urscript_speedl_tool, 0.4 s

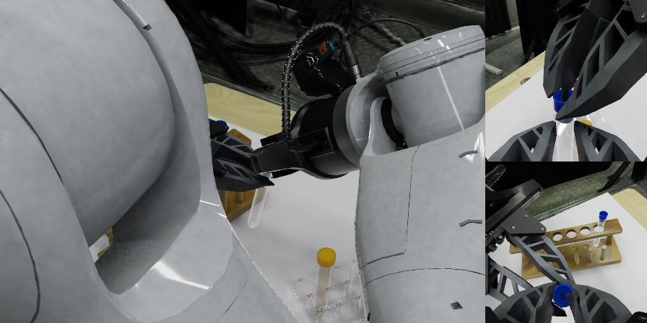R 31 521 555, -48 70 53, 82 14 56, 15. L 19 548 559, 91 42 -2, -2 -1 -100, 12. Camera 752, 0 69 73, 100 0 0

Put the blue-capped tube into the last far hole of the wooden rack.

speedl(in_tool([-0.001, 0.001, 0.000, 0.00, 0.00, 0.00]), a=5) # right
rq_move(158) # right
speedl(in_tool([0.000, 0.002, 0.000, 0.00, 0.00, 0.00]), a=5) # left
rq_move(255) # left
